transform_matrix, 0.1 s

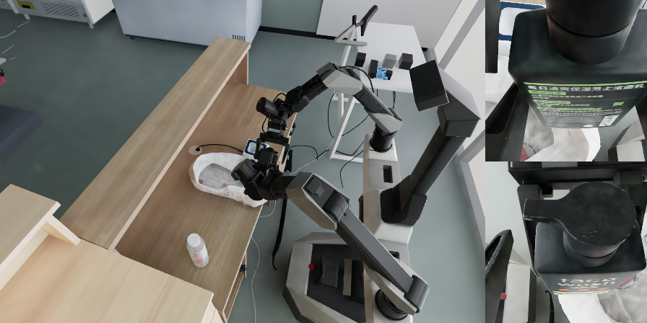R 421 -13 236, 4 90 -43, 100 -4 0, 87. L 425 -10 198, -2 -92 -39, -100 2 0, 62. Camera 355 597 982, 16 -60 -78, -97 -25 -1
right matrix: 0.020 0.999 0.035 0.421 0.425 -0.040 0.904 -0.013 0.905 -0.003 -0.425 0.236; gripper: 0.087
left matrix: -0.010 -1.000 -0.022 0.425 -0.391 0.024 -0.920 -0.010 0.920 0.000 -0.391 0.198; gripper: 0.062

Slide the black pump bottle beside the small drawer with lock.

right matrix: 0.026 0.999 0.043 0.422 0.429 -0.050 0.902 -0.016 0.903 -0.005 -0.430 0.235; gripper: 0.101
left matrix: -0.015 -0.999 -0.032 0.423 -0.377 0.035 -0.926 -0.009 0.926 -0.002 -0.377 0.201; gripper: 0.022
